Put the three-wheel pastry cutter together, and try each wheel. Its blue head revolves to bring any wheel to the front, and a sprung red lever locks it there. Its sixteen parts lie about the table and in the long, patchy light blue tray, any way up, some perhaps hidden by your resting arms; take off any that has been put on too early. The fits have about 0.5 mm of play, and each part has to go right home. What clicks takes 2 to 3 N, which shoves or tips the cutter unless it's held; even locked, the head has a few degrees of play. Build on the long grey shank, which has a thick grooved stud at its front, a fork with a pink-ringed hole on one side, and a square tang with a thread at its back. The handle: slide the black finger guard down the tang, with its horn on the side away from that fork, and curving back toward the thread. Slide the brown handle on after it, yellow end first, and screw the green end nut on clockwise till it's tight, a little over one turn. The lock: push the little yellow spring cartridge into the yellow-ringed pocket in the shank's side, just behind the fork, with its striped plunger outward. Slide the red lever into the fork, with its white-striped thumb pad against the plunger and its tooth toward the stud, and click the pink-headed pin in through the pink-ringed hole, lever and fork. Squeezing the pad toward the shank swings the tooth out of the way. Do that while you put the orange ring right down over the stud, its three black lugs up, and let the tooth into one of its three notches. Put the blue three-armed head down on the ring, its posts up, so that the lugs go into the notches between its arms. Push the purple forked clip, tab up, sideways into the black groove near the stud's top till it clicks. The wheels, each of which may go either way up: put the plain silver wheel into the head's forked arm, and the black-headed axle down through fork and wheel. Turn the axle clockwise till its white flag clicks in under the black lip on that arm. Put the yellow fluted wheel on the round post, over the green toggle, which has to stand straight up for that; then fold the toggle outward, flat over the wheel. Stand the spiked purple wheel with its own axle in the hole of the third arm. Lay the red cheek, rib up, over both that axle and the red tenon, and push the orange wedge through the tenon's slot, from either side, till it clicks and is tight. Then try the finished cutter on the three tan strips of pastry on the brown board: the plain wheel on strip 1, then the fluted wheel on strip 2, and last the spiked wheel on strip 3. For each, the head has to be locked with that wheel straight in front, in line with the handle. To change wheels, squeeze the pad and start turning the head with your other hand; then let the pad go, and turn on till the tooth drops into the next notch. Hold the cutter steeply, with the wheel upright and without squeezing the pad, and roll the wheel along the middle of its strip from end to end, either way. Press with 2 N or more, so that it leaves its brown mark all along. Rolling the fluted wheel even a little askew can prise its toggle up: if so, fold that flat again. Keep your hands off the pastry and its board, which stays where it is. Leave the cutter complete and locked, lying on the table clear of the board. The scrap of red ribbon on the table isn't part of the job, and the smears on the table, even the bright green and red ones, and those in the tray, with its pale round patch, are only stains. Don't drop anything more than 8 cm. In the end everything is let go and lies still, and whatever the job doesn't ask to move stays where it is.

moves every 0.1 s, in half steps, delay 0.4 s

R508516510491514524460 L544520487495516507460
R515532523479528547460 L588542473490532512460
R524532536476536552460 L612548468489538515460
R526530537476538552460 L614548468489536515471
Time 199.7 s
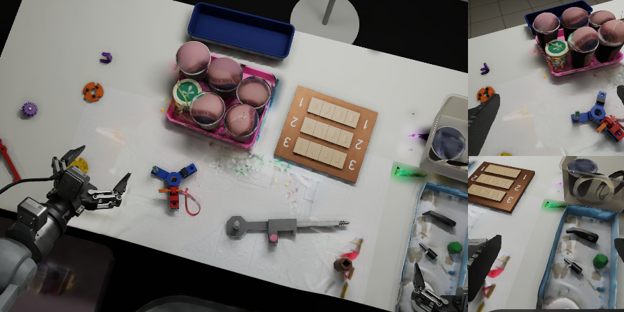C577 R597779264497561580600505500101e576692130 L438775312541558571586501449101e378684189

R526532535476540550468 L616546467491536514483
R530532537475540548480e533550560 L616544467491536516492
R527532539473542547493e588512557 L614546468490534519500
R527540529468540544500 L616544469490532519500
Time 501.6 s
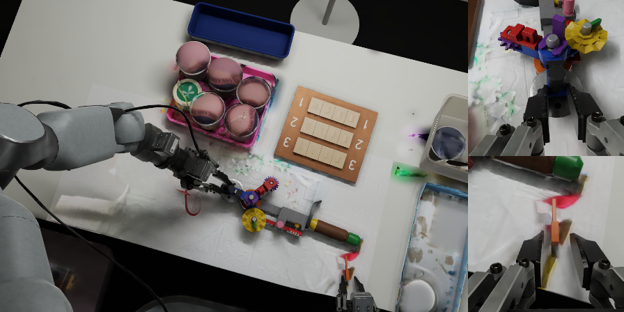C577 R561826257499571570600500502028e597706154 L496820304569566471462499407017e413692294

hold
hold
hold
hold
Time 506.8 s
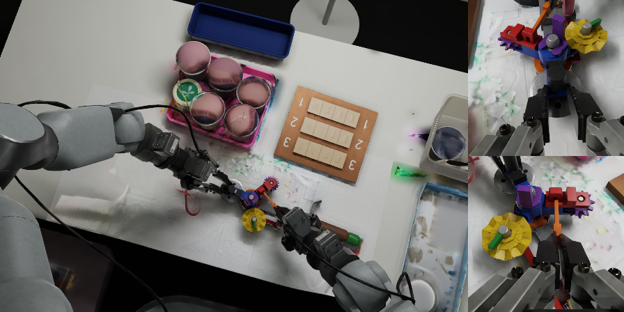C577 R520815294456571555579500562006e598720186 L496820304569566471462499407017e413692294

R490500510
R488498513
R500500500 L503500495
R500500500 L505500493
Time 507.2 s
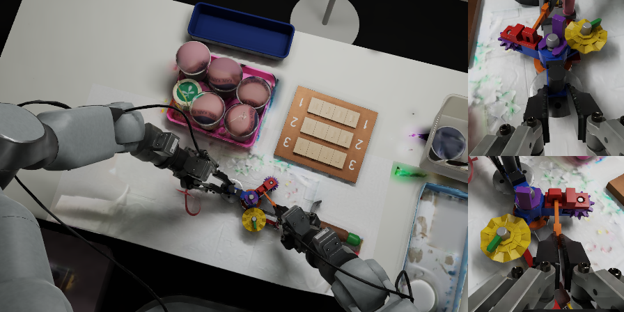C577 R520816295457571555579500562006e597721186 L496820304569566471462499407017e413691294

L505500493
L503498493
L503498493
R498498498 L503498493
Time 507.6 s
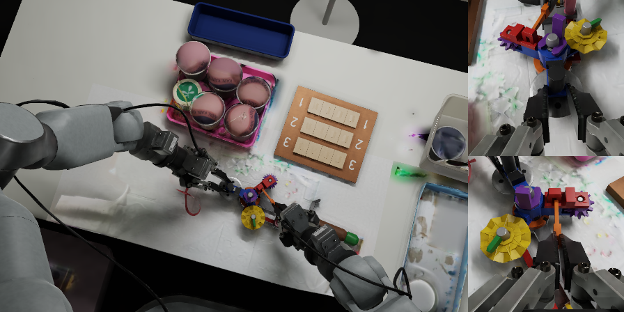C577 R520816296457571555579500562006e597721187 L495820305569567472463499407017e413691294

R498496498 L503500493
R497496497 L503500493
R495496495 L503498495
R495496497 L503500495
R496496499 L503500495
R496498499 L503500497
R496498499 L503500497
R496498499 L503500497
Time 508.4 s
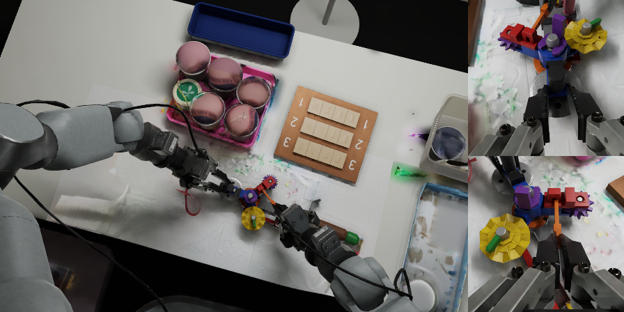C577 R519816295457571555579500562006e597721187 L495820304569567472463499407017e413692294

R496498499 L503500497
R496498499 L503500497
R496496501 L503498497
R496496501 L503498497
R498498500
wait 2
R498498500
R498498500
R496496501
R496496499
R496498499
hold
L497502505
L497502505
L497502505
L497502505
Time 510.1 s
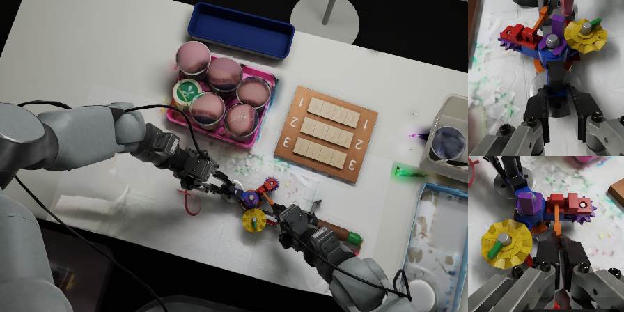C577 R519815295456571555579500562006e597721186 L496820303569566471462499408017e413692294

L497500505
L497500505
L497500505
L497500505
L497500505
L497500505
L499500504
L498502502
L498502502
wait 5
R498500502
R497500505
R496500509
R492500510
R490498512
R490498512
R492498510
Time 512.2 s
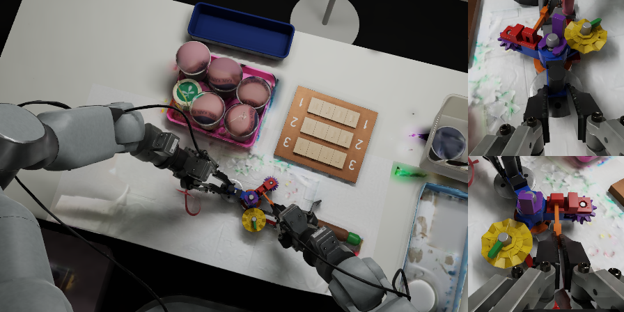C577 R518816296456571555579500562006e597722187 L496820304569566471462499407017e413692294

R494498509
R493498508
R493498508
R495498505
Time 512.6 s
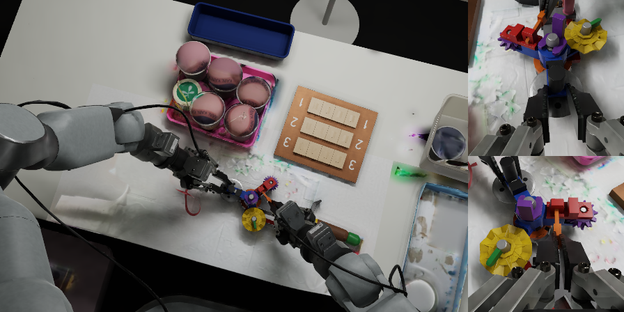C577 R517816297456571555579500562006e596723188 L496820304569566471462499407017e413692294

R497498505
hold
hold
hold
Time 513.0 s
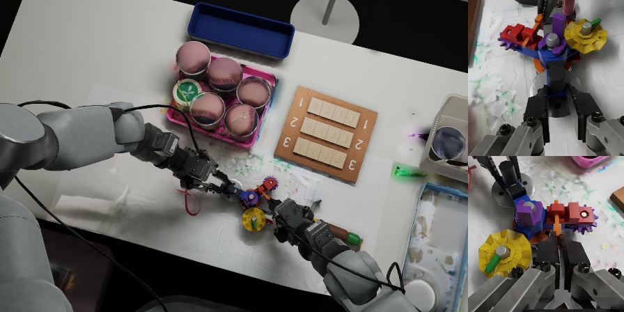C577 R516816298456571555579500562006e595723189 L496820304569566471462499407017e413692294

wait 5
R498498502
R497498503
R497498505
R495498505
R497498505
hold
hold
hold
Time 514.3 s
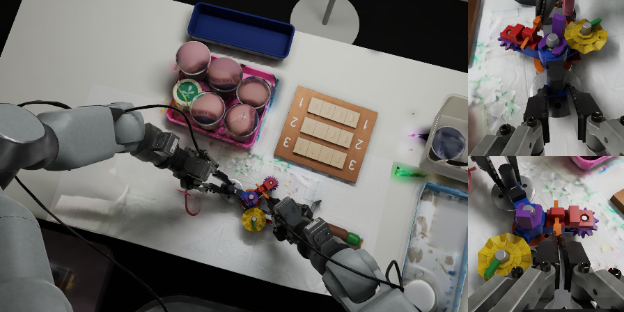C577 R516816299456571555579501562006e595723189 L496820304569566471462499407017e413692294

R498498502500500500514
R498498500500500500511
R498498500500500500509
hold
R504502499
R504502499
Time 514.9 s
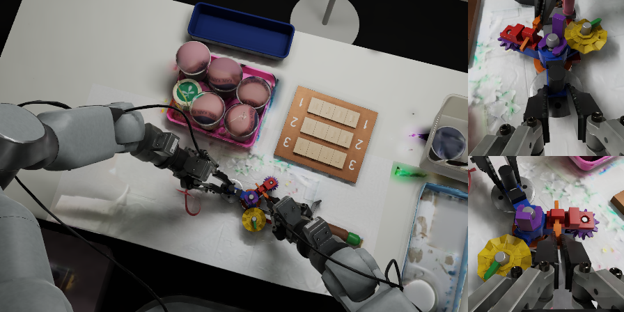C577 R515815300456571555579501562015e594724190 L496820304569566471462499407017e413692294

R504502499
R504502499
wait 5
L500500500500500500514
L500500500500500500510
L500500500500500500509
hold
hold
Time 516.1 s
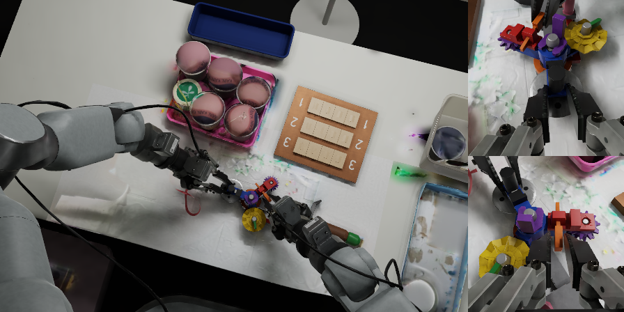C577 R515815299456571555578501562016e594724190 L496820304569566471462499407017e413692294

hold
hold
hold
hold
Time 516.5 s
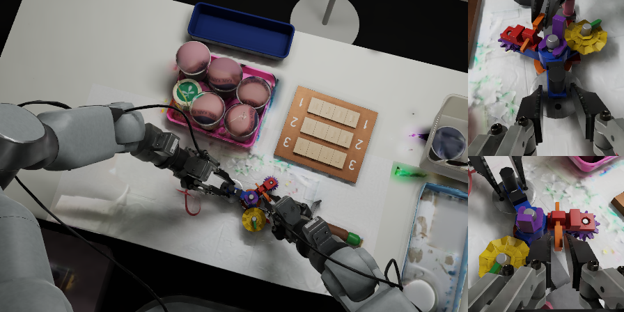C577 R515815299456571555579501562016e596722189 L496820304569566471462499407026e411690294

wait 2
R513478483 L474476512
R525456466 L451454521
R543454460500490500532 L445424522
R551460463500480500532 L461406508
R580486471500468498524 L487400515502496498500
R589502477500458498507 L504404530501492496500e445448481
R606518478500456498500 L525420562500484492500e471474488
R607520475500456500500 L540434594500476490500
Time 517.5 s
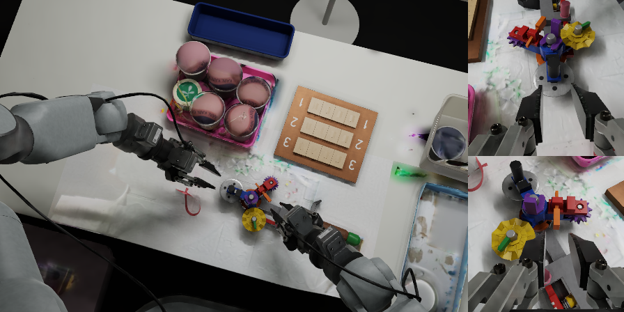C577 R524809291453572551574501567041e604716186 L487807307569567471463499407026e403682294

R601538475500458500500 L543446605500474490500
R595552478500460502500 L539448606499474488500
R559540488500478500500e490516529 L537450607497476486500
R529520500e491510506 L537450607497476486500
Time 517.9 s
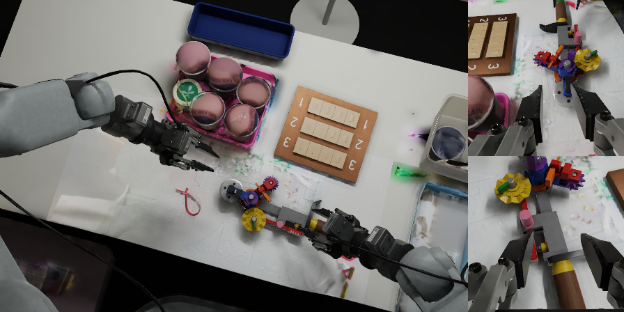C577 R541810285439571534550502587047e614707191 L490791318574563479473500404026e396674292

L520472567499486494500
R493500497 L505492522
R495500497
R495500497
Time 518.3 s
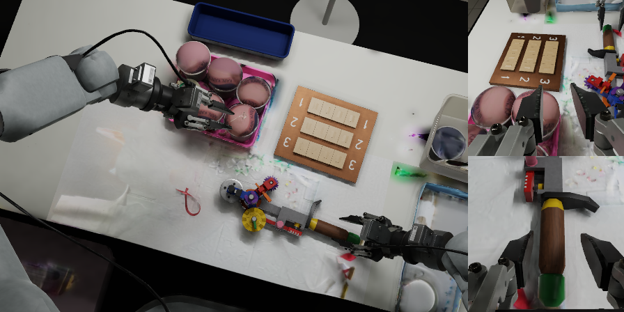C577 R554816283434571523534501594047e616707197 L499780339583555492491499400026e398674294

R496500499
R498498498
hold
hold
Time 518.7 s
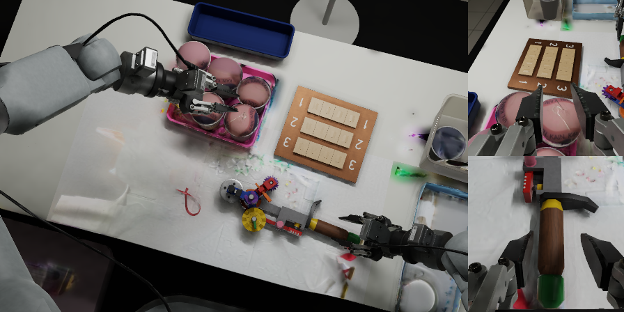C577 R554817283434571523534502594048e615707197 L499780341583555493492499400026e400675295

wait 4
R486514503500502500500
R475526505
R470532504498504500500
R484524501
R490520502
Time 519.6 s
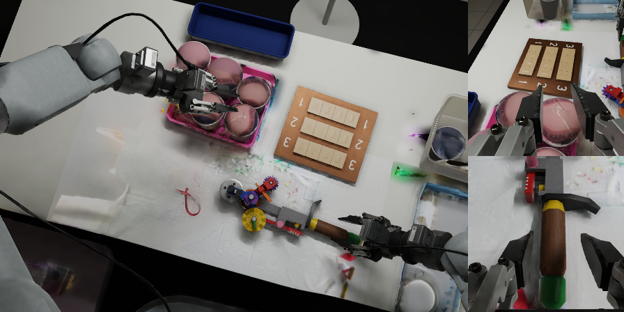C577 R552817283433571523534501594048e614708198 L499780342583555493492499400026e400675295

R490518502
R488516502
R491514506
R491514508
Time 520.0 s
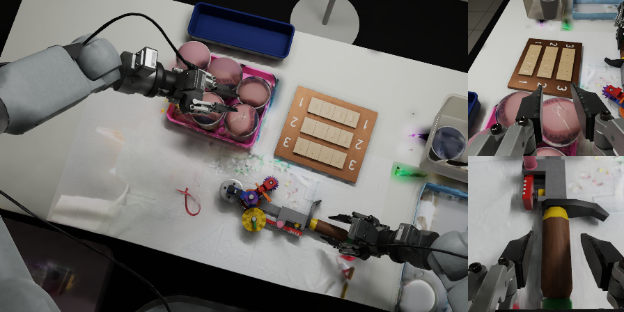C577 R548821284434571524536502593048e612711199 L499780342583555493492499400026e400675295

R493512506
R495510505
R495508505
R497506505502500500460
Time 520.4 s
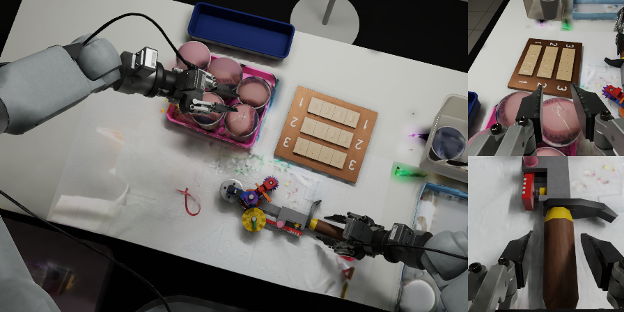C577 R546824284434571524536502593048e610713200 L499780342583555493492499400026e400675295

R498504502502500500460
R502502502500500500463
R500502500500500500473
R500502500500500500473
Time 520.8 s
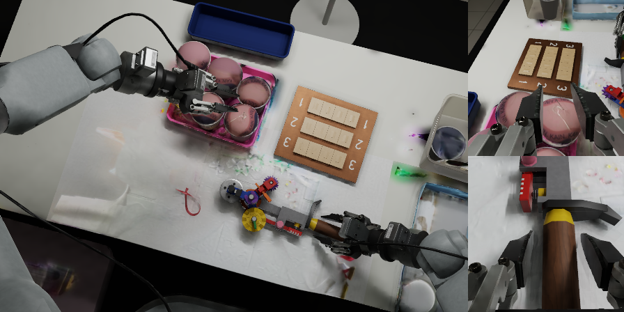C577 R545825285433571524536502593037e609714200 L499780342583555493492499400026e400675295

R500502500500500500473
hold
hold
hold
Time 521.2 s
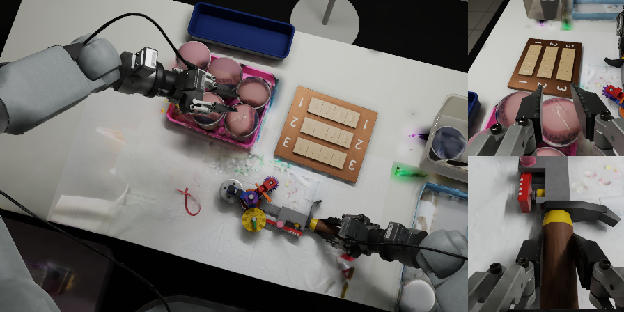C577 R545825285434571524536502593028e611712199 L499780342583555493492499400026e400675295

hold
R500466500
R500430500
R492402502499490488490
R478392505499478476490
R465380507500462461490
R463376510499452449490
R463382538502448451490
R465394565503448454490e480496637
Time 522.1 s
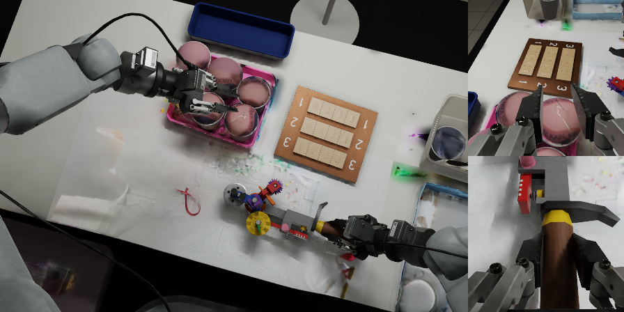C577 R547810282444582514527502596028e616705202 L499780342583555493492499400026e400675295

R480408588505450458490e466488657
R486412597506450462490
R496416605511452463490
R497416609513454467490
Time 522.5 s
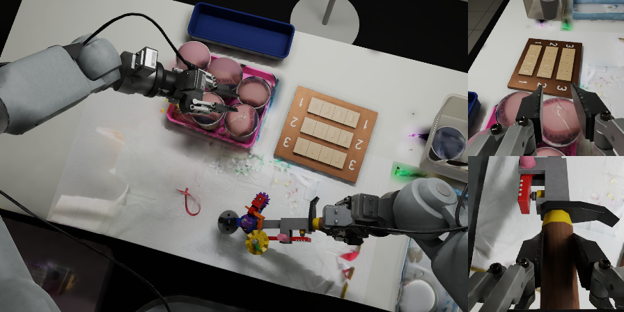C577 R543793286472596499496500600028e618700217 L499780342583555493492499400026e400675295

R498420607516454470490e465416622
R500424606519454472490e468406609
R507428609524454470490
R505432611527454472490
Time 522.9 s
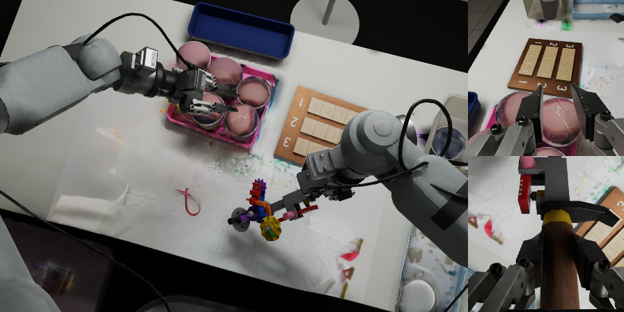C577 R541777305498600498462501592028e610694245 L499780342583555493492499400026e400675295

R502440608531456473490e475426554
R505446609533458475490e481420547
R511458612537458472490
R514470614541460471490
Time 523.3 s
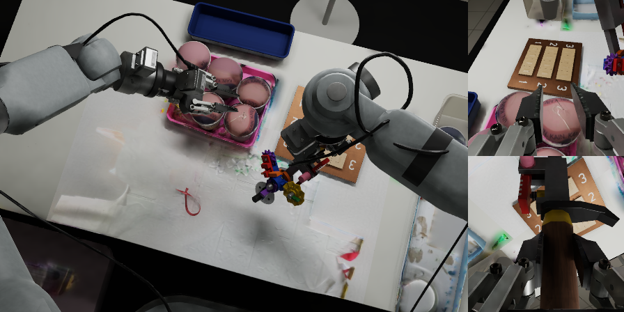C577 R540762328517597520431498572028e603678264 L499780342583555493492499400026e400675295

R513486601539464471490
R514496593535468474490e485480515
R509514560521480485490e486492511
R509528531510492492490
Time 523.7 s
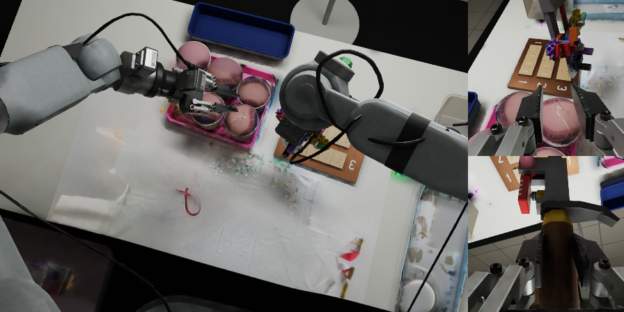C577 R542756348524585547414497551028e599669271 L499780342583555493492499400026e400675295

R502520512
R499508504
R499494504
R499492504
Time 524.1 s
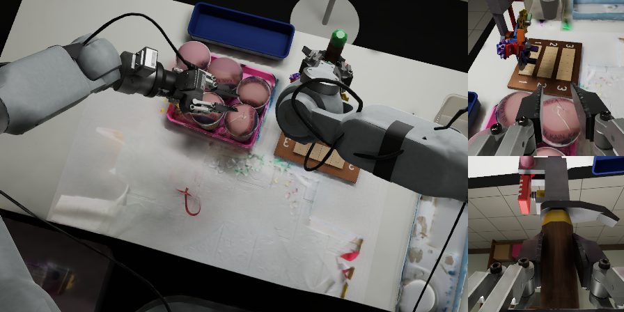C577 R544758361526573564407501536028e597667273 L499780342583555493492499400026e400675295

R499494504
R499494504
R499492504
R499492504
R499494504
R497494505
R499492504
R499492504
R497494505
R497494505
R499494504
R499494504
R499494504
R499494504
R499492504
R499494504
R499494504
R499494504
R499494504
R499494504
R499496504
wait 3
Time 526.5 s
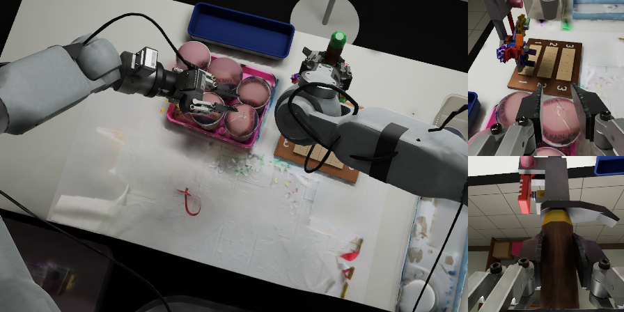C577 R544760361526572564407501536028e596668273 L499780342583555493492499400026e400675295

R498506502498498502490
R499512504495498503490
R502516502495498503490
R502518502
R502520498496500501490
R502518498
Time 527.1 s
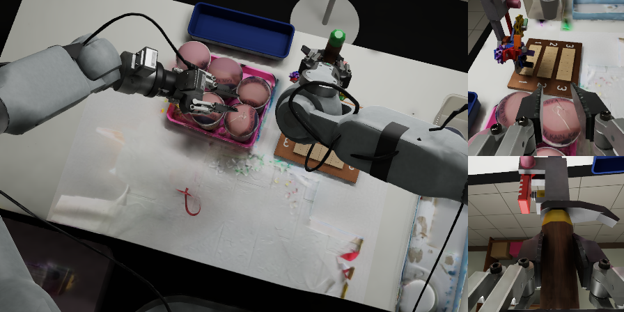C577 R543760362524573564406500535028e596669273 L499780342583555493492499400026e400675295

R499516496
R497512497
R499508496
R499506496
